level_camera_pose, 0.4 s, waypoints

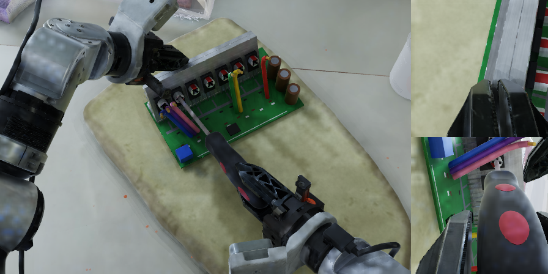R 43 542 188, -63 31 71, -6 -93 35, 26. L -33 565 359, 63 68 38, 65 -19 -73, 0. Camera 682, 0 92 40, 100 0 0
R511635297437531571494407535026 L492641340563568538565481427000

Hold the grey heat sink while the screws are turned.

R512634294438527574524417550015 L491648336561573531565475429000
